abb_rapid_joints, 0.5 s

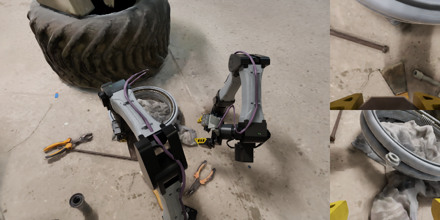R joints 111 104 67 -90 59 112, 51 -45 150, 91 2 -42, 16 -94 31, 69. L joints -35 108 101 -85 6 20, 273 91 165, -8 -7 -99, -80 -59 11, 41. Camera 8 420 799, 25 -60 -76, -92 -38 0
T_ROB_R: MoveAbsJ [111.5,103.9,67.1,-90.2,58.6,111.7], vmax, fine, tool0;
T_ROB_R: g_MoveTo 69.1;
T_ROB_L: MoveAbsJ [-34.8,107.8,101.2,-85.1,6.0,19.5], vmax, fine, tool0;
T_ROB_L: g_MoveTo 40.7;

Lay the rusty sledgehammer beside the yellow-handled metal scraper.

T_ROB_R: MoveAbsJ [111.6,104.1,67.1,-90.3,58.0,111.9], vmax, fine, tool0;
T_ROB_R: g_MoveTo 69.6;
T_ROB_L: MoveAbsJ [-37.2,109.3,97.3,-88.9,-8.8,40.0], vmax, fine, tool0;
T_ROB_L: g_MoveTo 0.0;
